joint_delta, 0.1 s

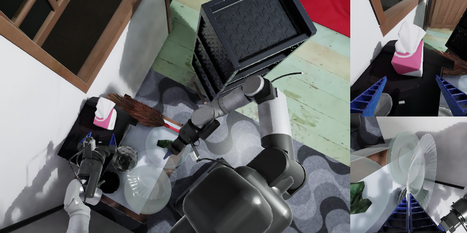R joints -59 -55 94 -100 26 -16 -111, 256 16 159, -10 81 -57, -4 57 82, 4. L joints -61 60 -89 -73 32 -15 45, 533 156 190, 59 -63 -50, -73 -69 0, 103. Camera 231 -25 1362, 11 -10 -99, -68 -73 0

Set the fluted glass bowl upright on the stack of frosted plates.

R450645536628510447525496 L500500500500500500500501
